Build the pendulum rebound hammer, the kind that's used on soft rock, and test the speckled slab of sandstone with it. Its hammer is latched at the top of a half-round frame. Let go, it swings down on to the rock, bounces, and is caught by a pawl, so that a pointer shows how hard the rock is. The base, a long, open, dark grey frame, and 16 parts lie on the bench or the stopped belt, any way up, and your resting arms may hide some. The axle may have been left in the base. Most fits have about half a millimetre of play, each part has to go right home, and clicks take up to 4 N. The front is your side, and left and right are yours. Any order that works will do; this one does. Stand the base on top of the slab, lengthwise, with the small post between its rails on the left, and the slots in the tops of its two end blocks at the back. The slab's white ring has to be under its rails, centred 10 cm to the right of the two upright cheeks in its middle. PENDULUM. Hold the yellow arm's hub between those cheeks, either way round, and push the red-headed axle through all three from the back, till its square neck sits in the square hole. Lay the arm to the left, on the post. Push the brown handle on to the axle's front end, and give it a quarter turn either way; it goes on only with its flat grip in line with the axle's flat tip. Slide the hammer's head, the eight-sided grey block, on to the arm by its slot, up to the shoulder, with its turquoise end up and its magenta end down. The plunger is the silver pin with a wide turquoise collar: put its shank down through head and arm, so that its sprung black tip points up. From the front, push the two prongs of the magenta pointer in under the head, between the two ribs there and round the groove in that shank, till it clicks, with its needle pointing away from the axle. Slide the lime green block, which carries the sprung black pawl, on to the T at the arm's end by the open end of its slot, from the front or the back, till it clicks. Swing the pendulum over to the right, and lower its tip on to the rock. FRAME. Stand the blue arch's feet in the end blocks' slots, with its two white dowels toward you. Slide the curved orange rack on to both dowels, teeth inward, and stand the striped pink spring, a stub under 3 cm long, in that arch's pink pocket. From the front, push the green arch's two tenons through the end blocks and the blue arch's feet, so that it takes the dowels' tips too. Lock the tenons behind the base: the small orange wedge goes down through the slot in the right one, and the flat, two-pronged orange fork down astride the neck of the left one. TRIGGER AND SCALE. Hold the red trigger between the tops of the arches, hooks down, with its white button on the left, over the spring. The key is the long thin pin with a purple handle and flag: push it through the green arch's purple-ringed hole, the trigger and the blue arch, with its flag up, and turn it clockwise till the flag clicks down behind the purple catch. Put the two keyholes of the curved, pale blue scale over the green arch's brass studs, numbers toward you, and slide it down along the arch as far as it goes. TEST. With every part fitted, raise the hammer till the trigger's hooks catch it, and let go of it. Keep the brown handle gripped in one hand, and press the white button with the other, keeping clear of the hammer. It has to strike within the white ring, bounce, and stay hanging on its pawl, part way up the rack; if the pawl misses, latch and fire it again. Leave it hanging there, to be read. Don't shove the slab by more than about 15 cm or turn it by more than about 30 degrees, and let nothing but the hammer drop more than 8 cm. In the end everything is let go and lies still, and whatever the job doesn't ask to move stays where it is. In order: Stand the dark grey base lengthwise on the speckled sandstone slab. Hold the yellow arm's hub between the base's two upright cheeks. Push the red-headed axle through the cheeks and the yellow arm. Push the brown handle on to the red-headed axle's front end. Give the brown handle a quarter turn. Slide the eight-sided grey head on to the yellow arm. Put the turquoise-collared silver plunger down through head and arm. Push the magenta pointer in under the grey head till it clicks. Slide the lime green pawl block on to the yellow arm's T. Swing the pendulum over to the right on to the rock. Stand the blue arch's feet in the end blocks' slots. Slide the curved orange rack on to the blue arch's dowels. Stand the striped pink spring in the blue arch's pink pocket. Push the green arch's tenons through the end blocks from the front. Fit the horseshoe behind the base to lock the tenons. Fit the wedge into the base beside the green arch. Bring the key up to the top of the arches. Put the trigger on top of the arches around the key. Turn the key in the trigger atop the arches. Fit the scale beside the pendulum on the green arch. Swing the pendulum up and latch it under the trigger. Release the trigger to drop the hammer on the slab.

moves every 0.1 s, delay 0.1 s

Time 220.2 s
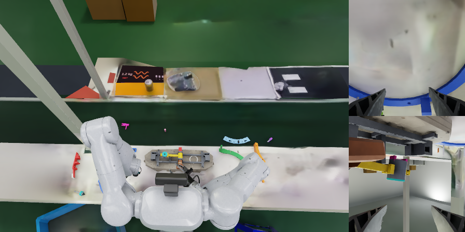C557 R489792353432514572428499431045e587733332 L413800343462592510483504402045e427663343

L485502491499501501500
L485502492500501501500
L485502492
L485502491499500502500
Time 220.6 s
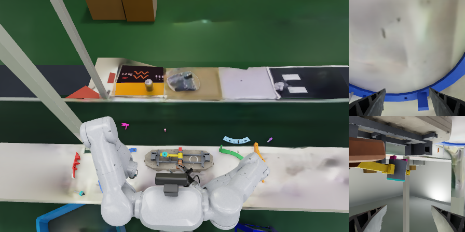C557 R489792353432514572428499431045e587733332 L407801341461591511481504402045e426664344

L485502492
L489501493500501501500
L489501493
L487502492500500502500
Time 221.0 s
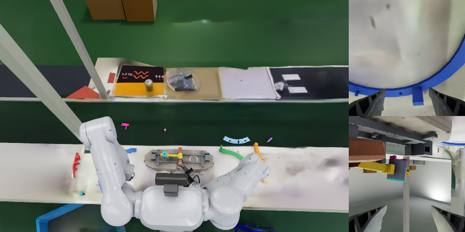C557 R489792353432514572428499431045e587733332 L403801338460591511480503402045e425666344

L485502492
L485502491499500502500e490505500
L485502492e489505499
L486502492500500501500
